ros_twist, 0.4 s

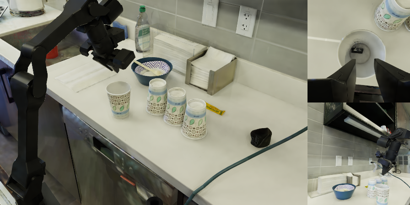R 380 95 194, 36 8 -93, 24 -97 1, 19. Camera -76 -648 659, 53 63 -57, 76 -64 0

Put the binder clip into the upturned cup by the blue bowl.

finished: true
